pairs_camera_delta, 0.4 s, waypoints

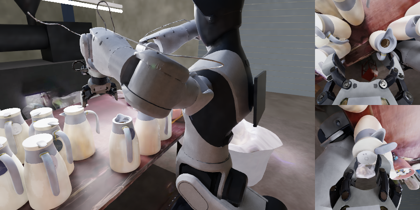R -45 -13 960, -1 93 36, -53 -31 79, 46. L -226 -8 769, -19 71 67, 89 -16 42, 126. Camera 596, 0 -93 -36

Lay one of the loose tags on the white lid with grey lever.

R: position x=+0 y=+1 z=-2 rotation rx=-0.5 ry=-0.1 rz=-0.1 grip=-3 | L: position x=+0 y=+0 z=+0 rotation rx=-0.1 ry=+0.0 rz=+0.0
